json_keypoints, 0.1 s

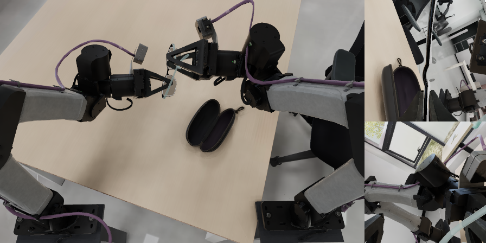R 294 11 288, 5 100 5, 50 2 -86, 75. L 315 29 175, 18 -97 -18, -46 -24 85, 4. Camera -77 -2 727, 45 -1 -89, -2 -100 0
{"right": {"points": [287.6, -108.9, 282.2, 269.9, 9.9, 329.4, 317.7, 11.6, 247.0]}, "left": {"points": [293.3, 145.5, 196.4, 309.1, 26.5, 185.0, 320.3, 32.4, 164.4]}}

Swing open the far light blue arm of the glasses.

{"right": {"points": [298.6, -119.3, 310.8, 280.1, -0.4, 357.4, 327.3, 1.4, 275.5]}, "left": {"points": [293.0, 144.9, 195.5, 309.7, 26.4, 181.8, 318.9, 31.4, 164.8]}}
